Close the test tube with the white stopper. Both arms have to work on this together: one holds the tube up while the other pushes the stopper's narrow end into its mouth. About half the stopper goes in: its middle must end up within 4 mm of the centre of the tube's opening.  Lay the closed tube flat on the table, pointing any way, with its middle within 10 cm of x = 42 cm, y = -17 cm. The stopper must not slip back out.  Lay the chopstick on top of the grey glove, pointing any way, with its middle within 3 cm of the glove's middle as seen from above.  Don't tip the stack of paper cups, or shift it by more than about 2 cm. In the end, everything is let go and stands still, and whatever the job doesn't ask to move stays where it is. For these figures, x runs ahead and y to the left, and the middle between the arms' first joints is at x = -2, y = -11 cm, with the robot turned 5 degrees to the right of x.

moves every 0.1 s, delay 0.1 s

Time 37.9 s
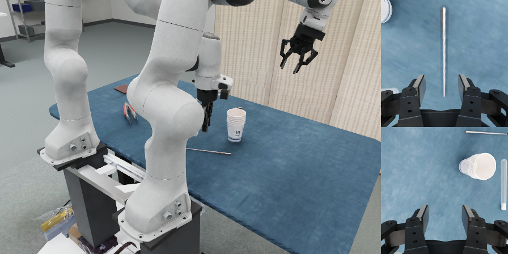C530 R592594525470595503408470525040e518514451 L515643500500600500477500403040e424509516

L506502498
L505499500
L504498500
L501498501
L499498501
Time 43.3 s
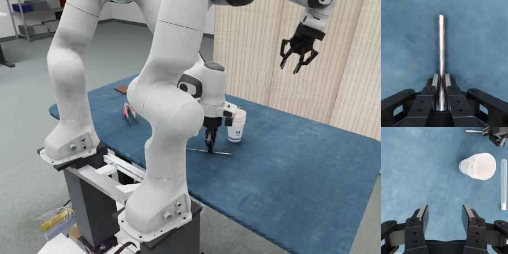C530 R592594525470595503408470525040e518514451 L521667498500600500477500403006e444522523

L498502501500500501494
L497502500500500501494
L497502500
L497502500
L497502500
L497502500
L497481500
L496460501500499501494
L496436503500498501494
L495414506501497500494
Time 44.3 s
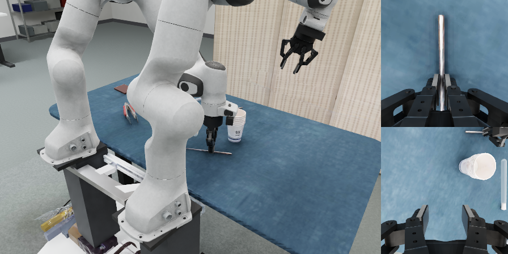C530 R592594525470595503408470525040e518514451 L521664498499600498479497402006e441520523

L494424508
L487420514504499499494
L480421517503498500494
L469427531502497500494
L461432547502497500494
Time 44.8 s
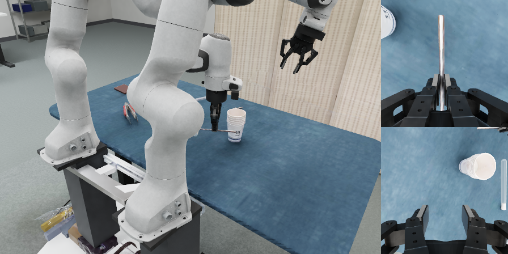C530 R592594525470595503408470526040e518514451 L523638501499600497485497401006e427511518

L463452540503498500494
L461468539503499500494
L462480535502499500494
L461486536501499500494
L466488530
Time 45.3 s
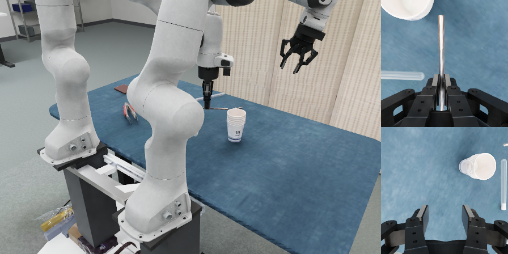C530 R592594525470595503408470525040e518514451 L515628517499600499489498401006e413505512

L466488532501499499494
L466488533
L464488537501499499494
L468488531
L467488531502499499494
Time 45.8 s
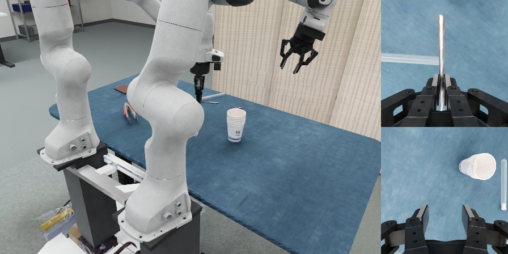C530 R592594525470595503408470525040e518514451 L508628530498600498492498400006e409504511

L467488532501499499494
L465488535501499498494
L469488528
L468488529501499498494
L469488530501499498494
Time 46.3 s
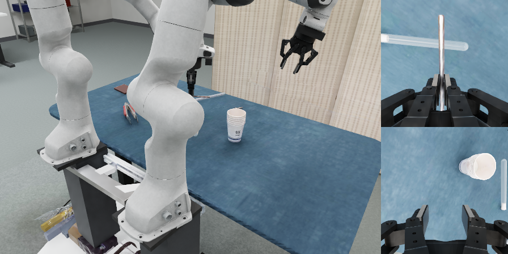C530 R592594525470595503408470525040e518514451 L500628545498600499495499400006e406503511

L467488533501499498494
L471488527
L470488528501499498494
L470488529
L468488533501499498494
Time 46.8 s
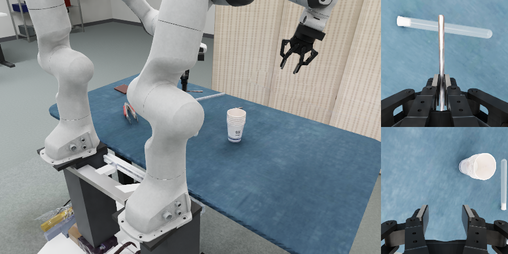C530 R592594525470595503408470525040e518514451 L493627559498600498498498400006e405503512

L472488526
L471489528502499498494
L471489529
L469489533502500499494
L473489527
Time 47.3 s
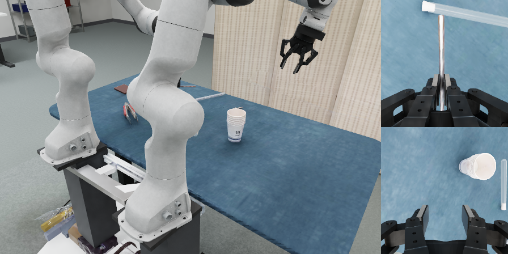C530 R592594525470595503408470525040e518514451 L485627572499600498502498400006e404503514

L474489529502500499494
L475490531
L474490536502500499494
L479490530
L480492532
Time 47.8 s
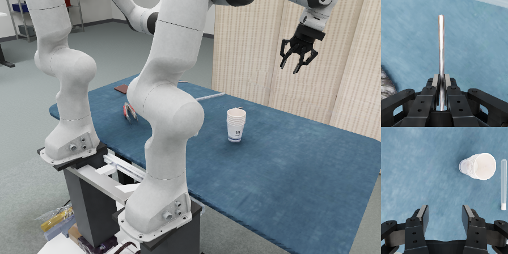C530 R592594525470595503408470525040e518514451 L477627584499600498506498400006e403503516

L482494534501501499494
L481496538
L485497532501501499494
L485502533501500499494
L485506534
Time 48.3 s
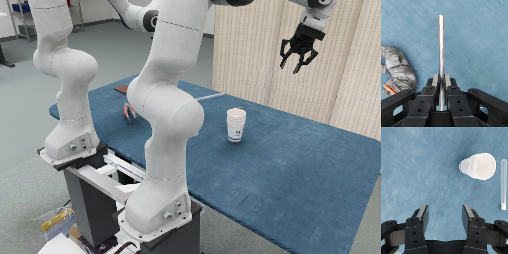C530 R592594525470595503408470525040e518514451 L468627598499600499509499400006e403504521

L484509538501500499494
L487507532
L488514530500501499494
L490520528501500499494
L490525528
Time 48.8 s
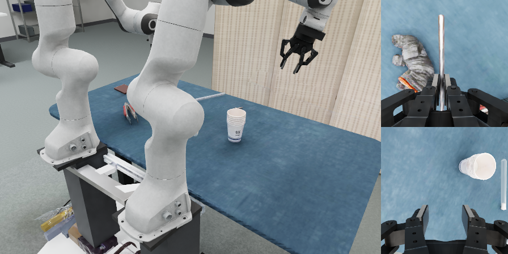C530 R592594525470595503408470525040e518514451 L462632609498600499512499401006e405505529

L493520523
L494524520501500498494
L496527519
L495530519501500498494
L496524516
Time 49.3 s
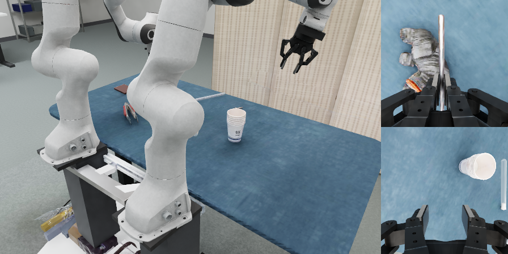C530 R592594525470595503408470525040e518514451 L458646616499600498516499401006e409510541

L498522514e511511517
L501518511e511509512
L504514508502502499494
L507510505502502498494
L508506503502502498494
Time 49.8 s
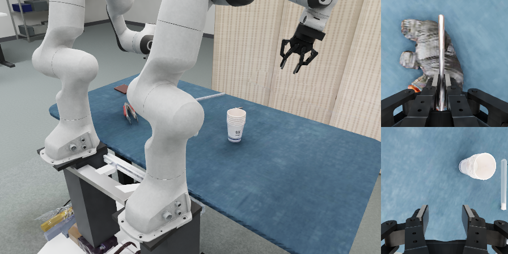C530 R592594525470595503408470525040e518514451 L456658619497600498517499401006e413515548

L507502504502502498494
L506500504502502498494
L505499505502502498494
L505499505502502498494
L505499504502502498494
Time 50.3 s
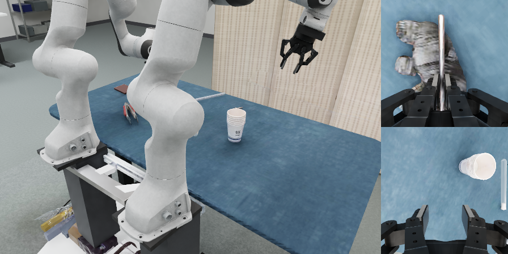C530 R592594525470595503408470525040e518514451 L456662620498600498517499401006e415517551

L505497504502502498494
L505495504501502498494
L505493504501502498494
L505493504501502498494
L505493503501502498494
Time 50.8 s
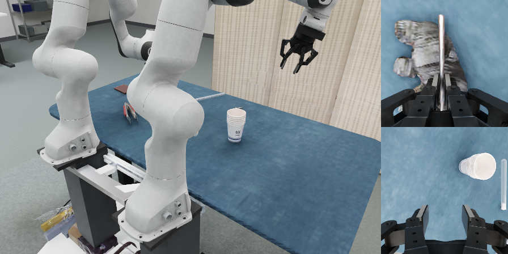C530 R592594525470595503408470525040e518514451 L456664620498600498517499401006e415518552

L505492503501502498494
L505493502
L504494501
L503495500
L502496498
L501496497
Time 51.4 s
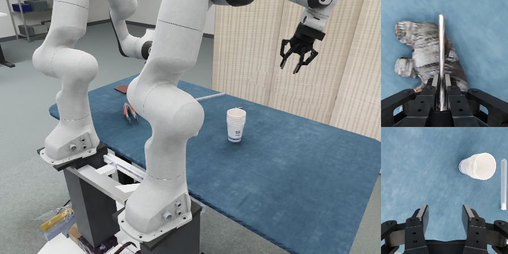C530 R592594525470595503408470525040e518514451 L457663621499600499515499401006e415518552

L501496497
L500496497
L500496498
L499497498
L498497498
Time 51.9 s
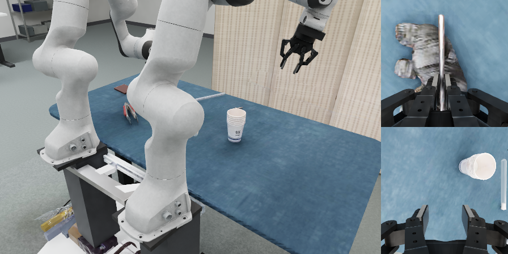C530 R592594525470595503408470525040e518514451 L458662621500600499515500401006e415518552

L498498497
L498499497
L497500497
L498500497
L498500498
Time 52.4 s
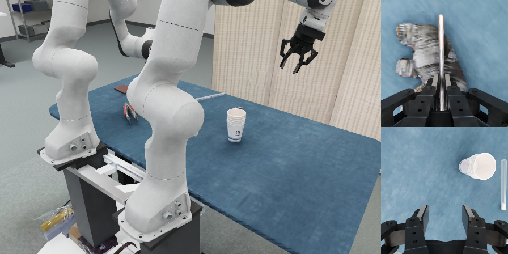C530 R592594525470595503408470525040e518514451 L457662621500600499515500401006e415517551

hold
hold
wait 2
L500500503500504500494
L500500506500508500494
L501499509500512500494
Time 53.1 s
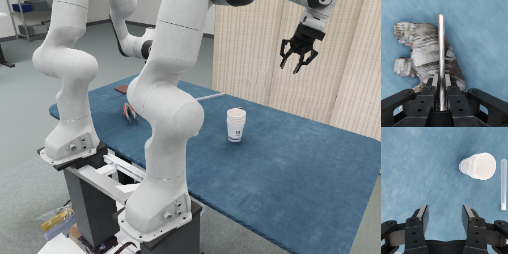C530 R592594525470595503408470525040e518514451 L457662621500600499512499401006e415517551

L501499509500509500494
L501500509500506500494
L502500507
L502500506
L503501506
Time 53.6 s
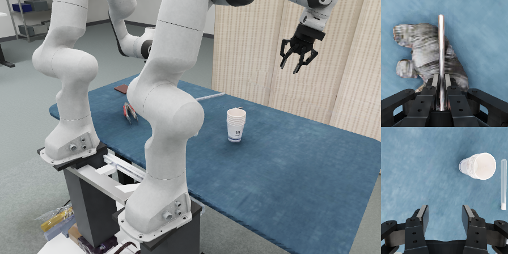C530 R592594525470595503408470525040e518514451 L457661621500600500505500400006e415517551

L502501506
L502501506
L500502505
L500503503
L500504502
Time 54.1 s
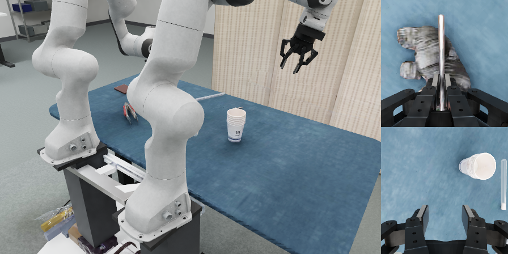C530 R592594525470595503408470525040e518514451 L457660623500600499504499400006e414517552

L500505501
L501505501
L501504501
L501503501
L501502501
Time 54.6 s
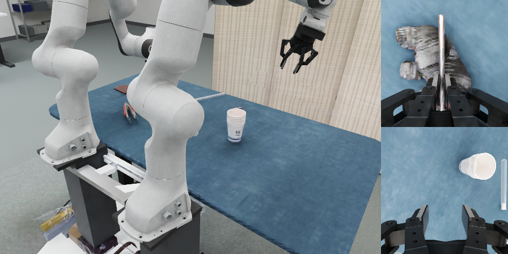C530 R592594525470595503408470525040e518514451 L457661623499600499503499400006e414518552

hold
hold
hold
hold
L500499500501499500524
L500499500501499500524
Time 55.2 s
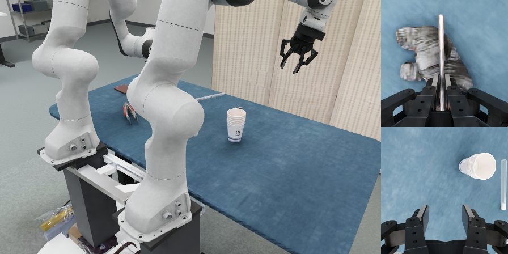C530 R592594525470595503408470525040e518514451 L457662623499600499503499400006e415518553

L500499500501499500524
L500498500501499500514
L500481500
L500464500
L500443499
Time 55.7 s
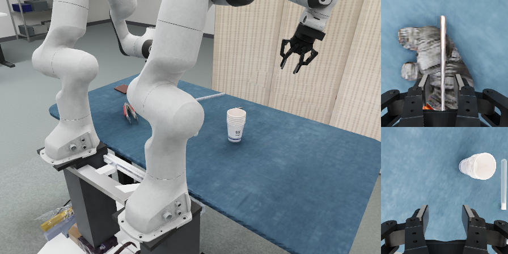C530 R592594525470595503408470525040e518514451 L458661624500600500504500400030e414517552

L498427496
L497418493
L497416491
L497440489
L497465488
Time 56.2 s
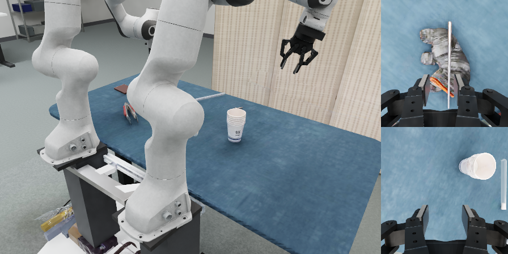C530 R592594525470595503408470525040e518514451 L458635626499600502504502400030e409510541

L498487488497500499500
L498500488496500499500
L499504489496500499500
L499503489496500499500
L500502491497500498500
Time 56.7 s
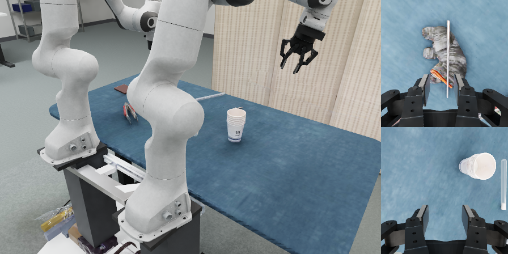C530 R592594525470595503408470525040e518514451 L457631624498600501504501400030e406508536

L500500494
L500499497
L499497499
L499497500
L499497500
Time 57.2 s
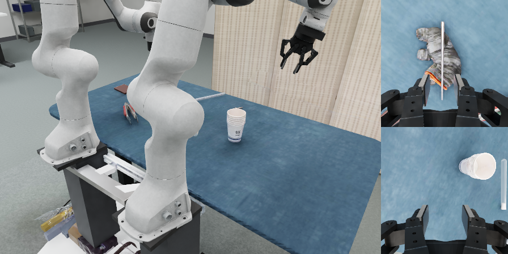C530 R592594525470595503408470525040e518514451 L457632623500600499504499400030e406508536

L500497500
L500497499
L500497499
L500498499
hold
